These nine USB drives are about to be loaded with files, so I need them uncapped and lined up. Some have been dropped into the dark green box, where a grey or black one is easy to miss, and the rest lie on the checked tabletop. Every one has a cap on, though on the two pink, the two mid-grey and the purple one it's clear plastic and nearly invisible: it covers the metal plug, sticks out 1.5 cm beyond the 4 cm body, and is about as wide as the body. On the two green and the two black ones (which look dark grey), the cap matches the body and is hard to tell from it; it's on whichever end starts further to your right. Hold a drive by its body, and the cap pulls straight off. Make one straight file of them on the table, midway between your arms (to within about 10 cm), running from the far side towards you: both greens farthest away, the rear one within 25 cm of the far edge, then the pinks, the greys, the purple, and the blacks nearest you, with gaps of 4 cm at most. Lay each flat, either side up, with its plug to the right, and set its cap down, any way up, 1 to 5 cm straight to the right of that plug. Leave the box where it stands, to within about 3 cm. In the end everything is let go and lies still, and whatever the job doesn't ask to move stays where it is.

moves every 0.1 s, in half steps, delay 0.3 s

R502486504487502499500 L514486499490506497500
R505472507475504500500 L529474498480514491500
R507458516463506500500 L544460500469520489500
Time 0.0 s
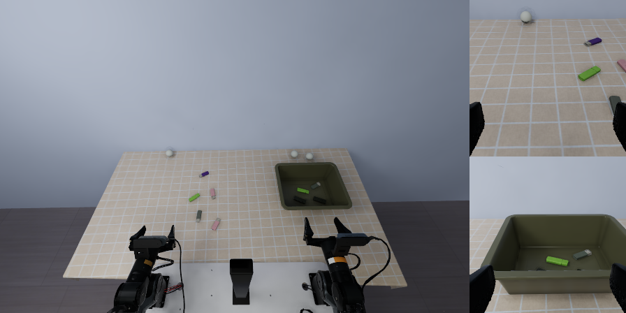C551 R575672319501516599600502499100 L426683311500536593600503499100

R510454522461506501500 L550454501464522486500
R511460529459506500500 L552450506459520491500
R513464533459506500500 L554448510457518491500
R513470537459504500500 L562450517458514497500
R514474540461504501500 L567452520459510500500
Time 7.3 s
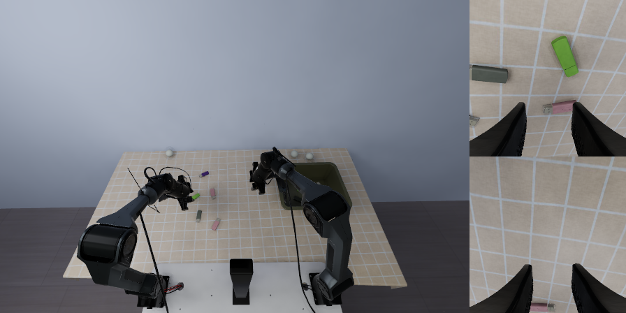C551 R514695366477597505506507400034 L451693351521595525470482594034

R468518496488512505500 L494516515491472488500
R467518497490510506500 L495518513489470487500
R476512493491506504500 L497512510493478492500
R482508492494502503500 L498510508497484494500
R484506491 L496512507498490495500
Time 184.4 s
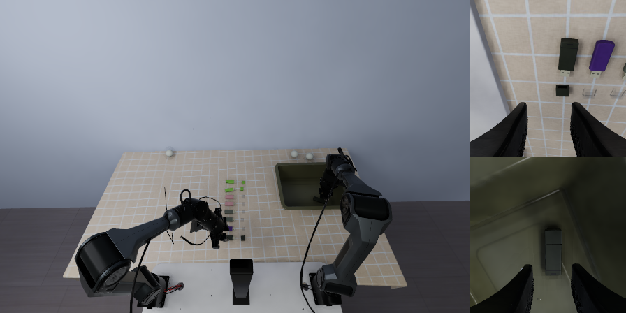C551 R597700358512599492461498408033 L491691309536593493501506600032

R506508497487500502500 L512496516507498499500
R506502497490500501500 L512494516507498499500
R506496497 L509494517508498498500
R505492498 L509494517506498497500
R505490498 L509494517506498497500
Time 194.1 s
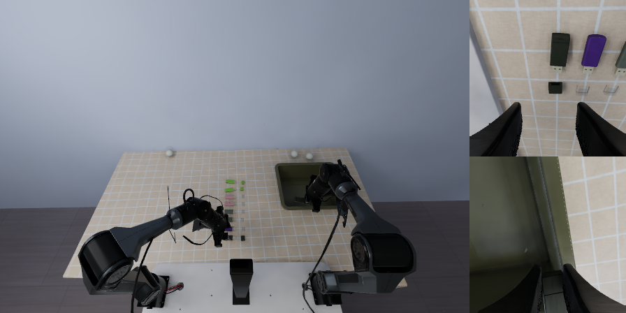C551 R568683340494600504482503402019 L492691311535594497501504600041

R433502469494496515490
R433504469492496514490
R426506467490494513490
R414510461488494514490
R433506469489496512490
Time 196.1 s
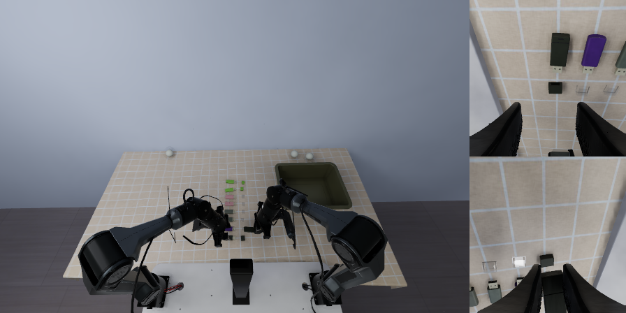C551 R516697315475594478505478403019 L492691311535594497501504600041

R452518487497502505490
R459516491498504503490 L505512498
R463514497498504503490 L510522499
R462512499500504504490 L511526497
R465508501500504504490 L509526496
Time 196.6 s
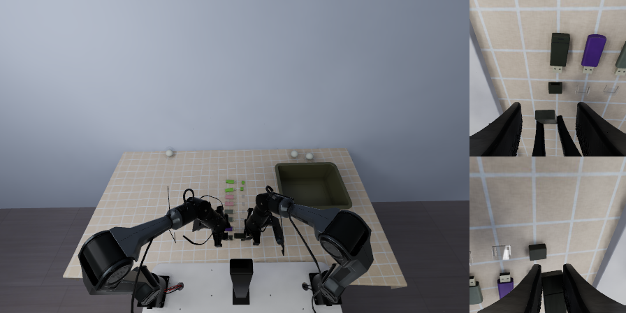C551 R508703312474594477506478403019 L493692311535594497501503600041

R470502499500504504490 L504520493
R477496501500504504490 L504518493
R481494501500504504490 L504518493
R483492502500504504490 L504520493
R483492502 L504522493
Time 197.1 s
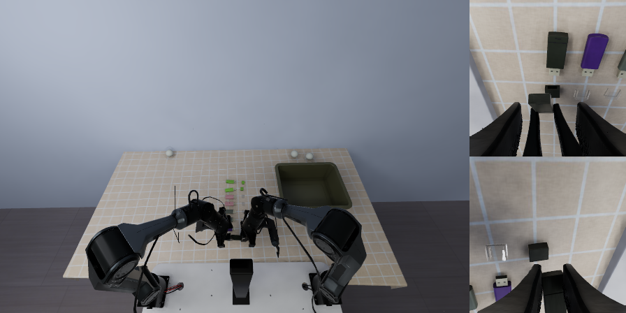C551 R505706311474594477506478403019 L495695311535594498500503600041

R484492500 L502516492
R484492500 L499510493
R486492501 L498506492
R486492501 L498506492
R486492501 L498506492
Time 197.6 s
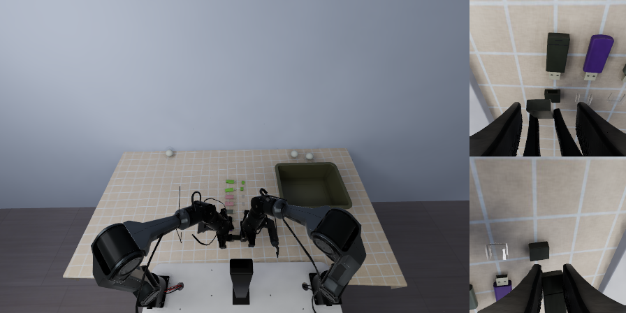C551 R505706311474594477506478403019 L496697311535593498500503600041

R484494500 L497506494
R484492500 L497506494
R487494502 L497506494
R489494503 L497504494
R490496501 L497504494
R488496500 L497504494
R490496501 L498504495
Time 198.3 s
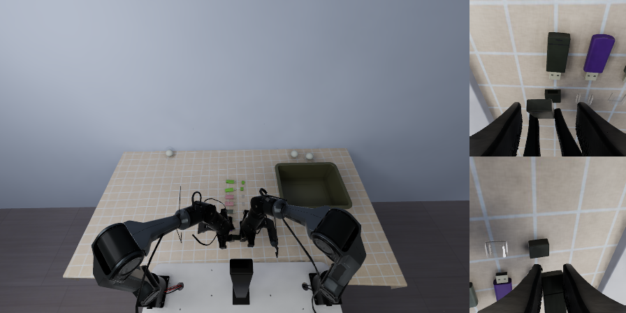C551 R504706311473593477506478403019 L496698311535593497500503600041

R490496501 L498504495
R490496501 L498502495
R490496501 L498502496
R490494501 L498502496
R490496501 L498502496
R491496500 L498502496
R494496499 L498502496
R494496499 L498502496
R493498501 L498502496
R493496501
R493496501
R496496500
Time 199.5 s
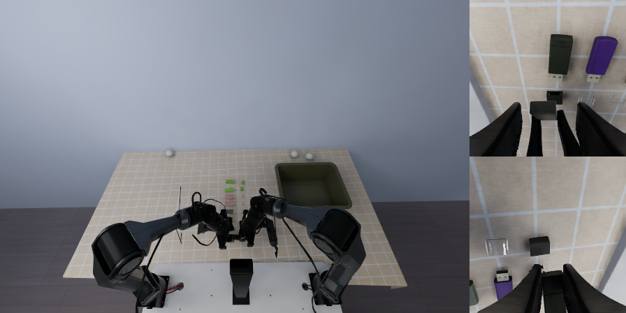C551 R504706311472593477505478403019 L495698311535594497500503600041

R496498500
R496498500
R494498499 L500500500500500500460
R494498499 L500500500500500500460
R496498500 L500500500500500500473
R496496500 L500500500500500500482
R496496500 L500500500500500500482
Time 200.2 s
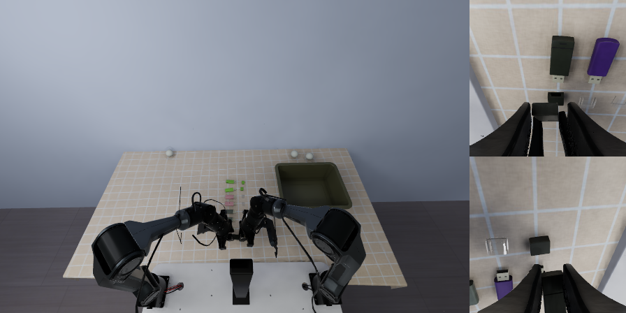C551 R504706311472593477505478403019 L495698311535594497500504600018

R494498499 L500500500500500500482
R500498500 L496496500
R504500500 L493492501
R513502498 L487488499
R520504497 L480482498
R530506496 L477478501
R536508497 L473476499
R531506497 L475476500
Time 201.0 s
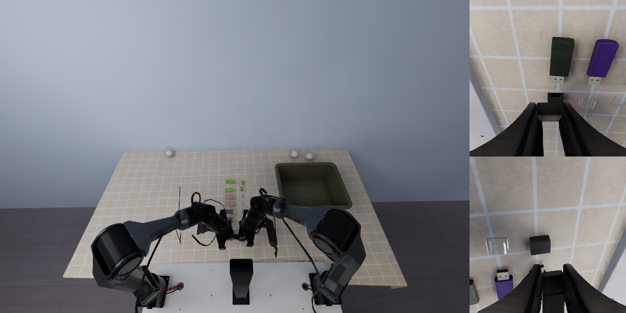C551 R504706312471593478505478403019 L494698311535593497500503600018

R528502500 L475478500
R522500498 L478482499
R517500498 L480486498
R503498486503502499490 L487502483503504486490
R492496473 L491516467506504473490
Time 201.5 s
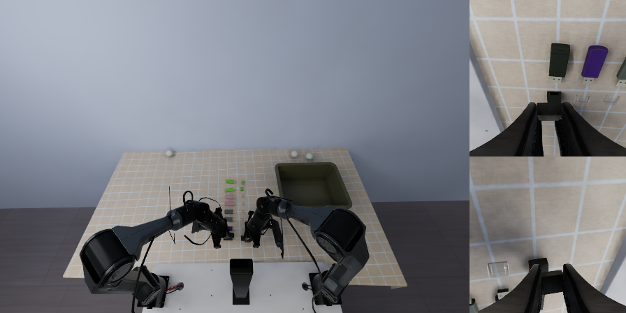C551 R510708311473593477505477403019 L490694311536593497499503600018

R485502466506504497490 L498534462508504461490
R486508464506504497490 L505538475512502459490
R492510474506504497490 L505528491512500467490
R495510484505504498490 L506526501511500476490
R498510487 L503528502506500485490
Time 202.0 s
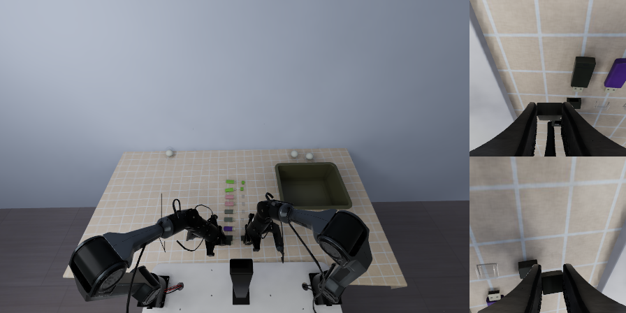C551 R508708306473594480503480402019 L488699303553585497503502600018

R499510490504502498490 L503530499504500489490
R499508490 L502526501505500491490
R501508489 L502520501504500493490
R503506490 L502512501
R504510493 L501512498
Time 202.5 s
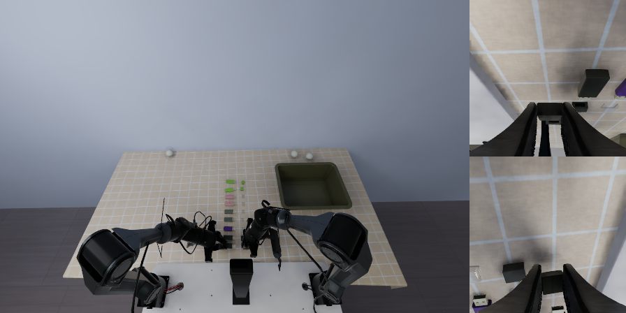C551 R507710305473595483501483402019 L488705303561579500503497600018

R504512493 L501514498
R504514493 L502516497
R505514491 L502514497
R504512493 L502508497
R504508493 L502504497
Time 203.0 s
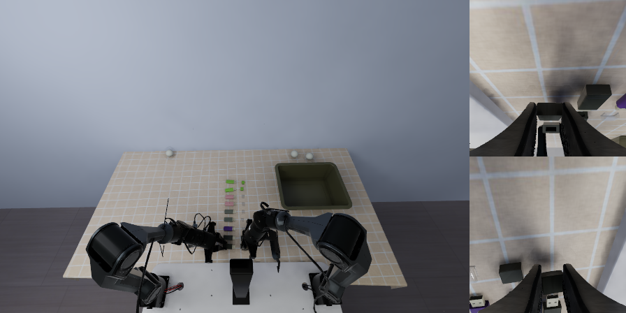C551 R507711304473595484501483401019 L488708303562579501503496600018

R504506493 L505500496
R504504493 L505498496
R504504493 L503498495
R504504493 L503498495
R504504493 L503498495
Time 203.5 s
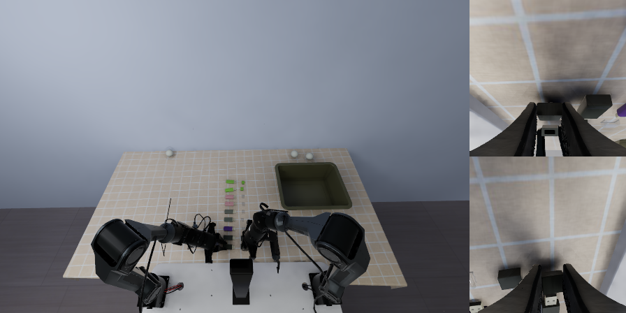C551 R507712304474595484500483401019 L488709303562579502503496600018

R504504493 L505498496
R503504495 L505498496
R502502497 L505498496
L504498498
L504498498
L504498498
L504498498
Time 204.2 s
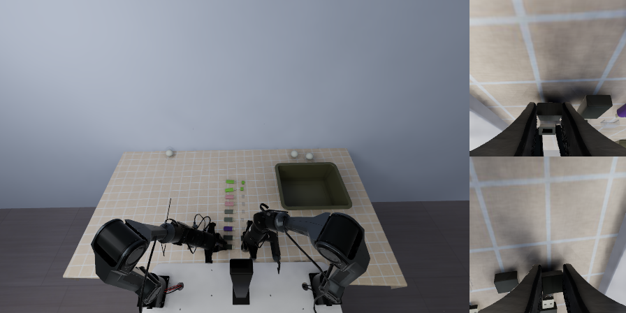C551 R508712303474595483501483401019 L488709303562579501503496600018

L504498498
L504498498
L504498498
L504498498
hold
hold
R500500500500500500516 L501498498499500497516
R500500500500500500516 L501498498499500497516
R500500500500500500513 L501498498498500499513
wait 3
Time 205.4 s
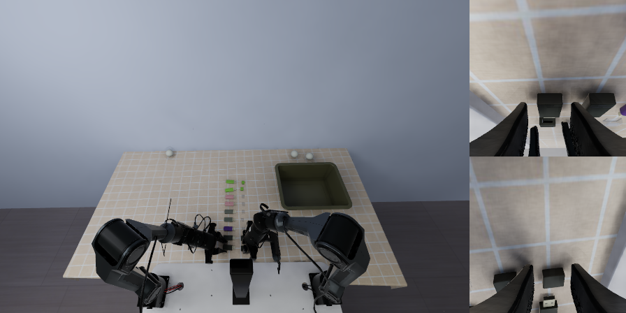C551 R508712303474595483501483401033 L488709302563578501503496600032

R505482507502500501500 L489482503
R510462515 L479464509502500501500
R524436534509500505500 L462440527509500500500
R536418555513502510500 L450424543513500501500
R543410575518502513500 L438418557518500501500
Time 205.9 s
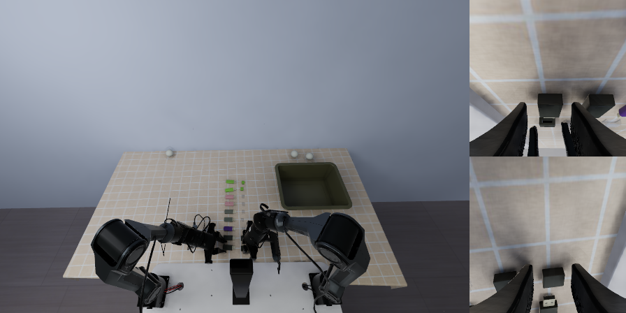C551 R508710304474595484501483401033 L486706303562578501502497600032

R548410582520502514500 L433418561520500502500
R550412586522500515500 L429420563520500502500
R552414587522498515500 L429420568520500502500
R552416587522498515500 L430424566519500504500
R551418584520498514500 L433426565519502504500
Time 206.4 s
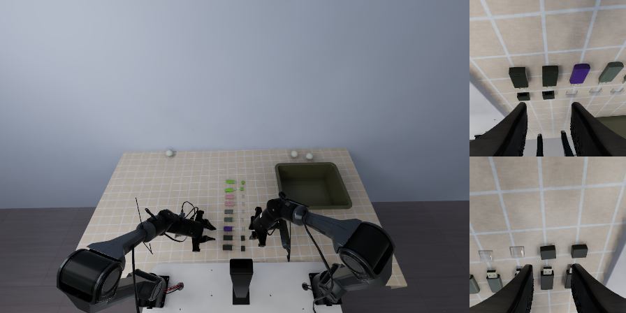C551 R516696317465594494499493400033 L474692313562578509501487599032

R542426572516500512500 L442432557517502503500
R534432561515500511500 L448438551515500502500
R525442544509498508500 L462450538512502502500
R520448534506498506500 L473458528508502502500
R511462520 L484474516
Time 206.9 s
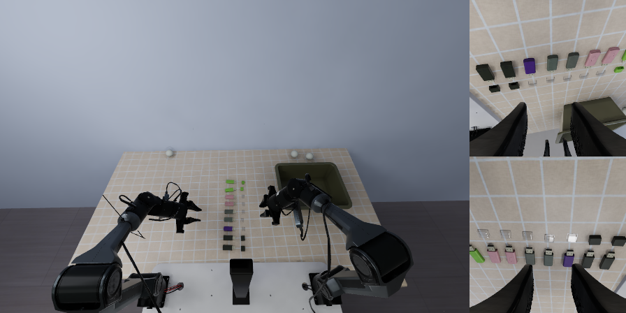C551 R525683333458591505498505400033 L461679326561577518500477597032

R506476510 L492486509
R502486504 L497494505
R502488504 L497496505
R502488504 L497496505
R501490503 L499496506
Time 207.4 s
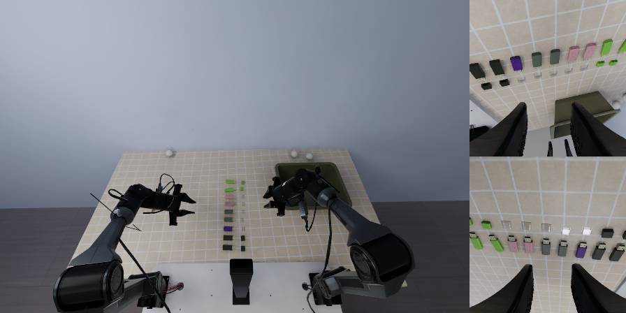C551 R527677337456589507499507400033 L458674329560577520501474597032

R501492503 L499496506
R501492503 L499496506
R501492503 L499496506
R501492503 L499496506
R501492503 L499496506
R501492503 L500496504
R499494502
hold
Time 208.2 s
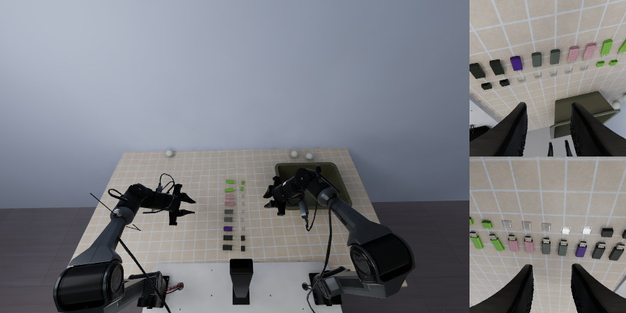C551 R528677337456589507499507400033 L458674329560577520501474597032

hold
hold
hold
hold
hold
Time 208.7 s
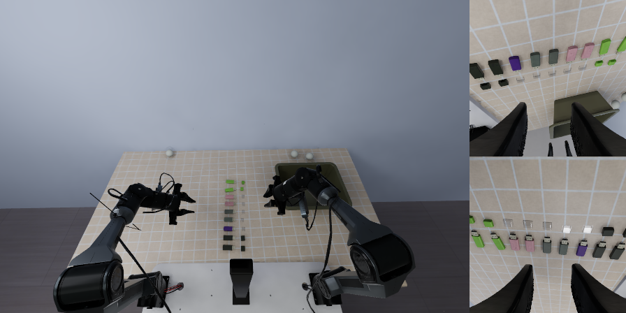C551 R528676338455589507499507400033 L458674329560577520501474597032

hold
hold
hold
hold
hold
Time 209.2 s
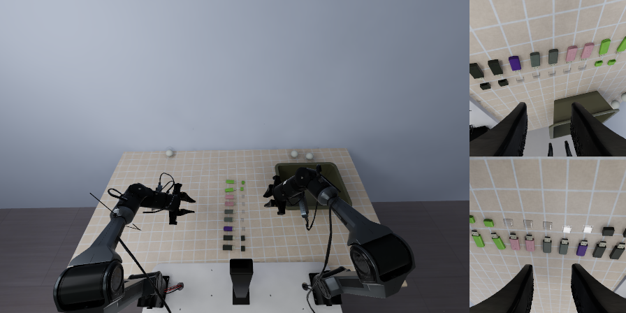C551 R528676338455589507499507400033 L458674329560577520501474597032

hold
hold
hold
hold
hold
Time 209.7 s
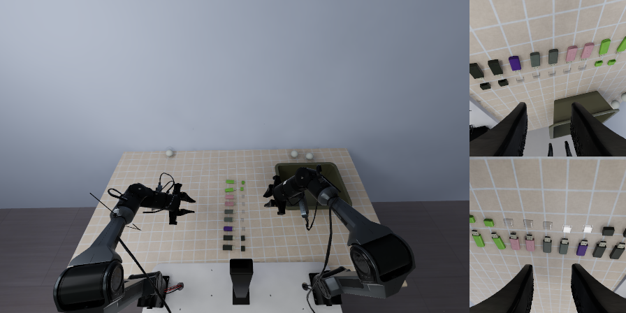C551 R528676338455589507499507400033 L458674329560577520501474597032

done
